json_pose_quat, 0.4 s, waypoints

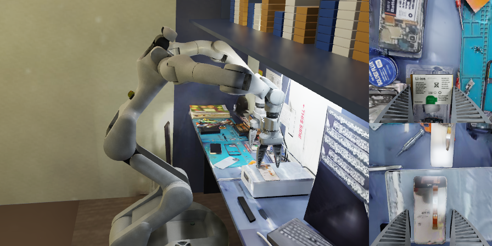R 447 -270 124, 1 0 -100, 100 -2 1, 80. L 546 162 30, 0 1 -100, -100 -3 0, 76. Base. Camera -120 -1677 867, 12 93 -34, 99 -13 0
{"right": {"position": [0.447, -0.270, 0.124], "rotation": [0.002, 0.716, 0.698, 0.002], "gripper": 0.080}, "left": {"position": [0.546, 0.162, 0.030], "rotation": [0.001, -0.719, 0.695, 0.004], "gripper": 0.076}, "base": [0.000, 0.000, 0.000]}

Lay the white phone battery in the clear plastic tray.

{"right": {"position": [0.448, -0.270, 0.125], "rotation": [0.001, 0.715, 0.699, 0.002], "gripper": 0.081}, "left": {"position": [0.545, 0.163, 0.027], "rotation": [0.001, -0.719, 0.695, 0.005], "gripper": 0.062}, "base": [-0.001, 0.000, -0.001]}
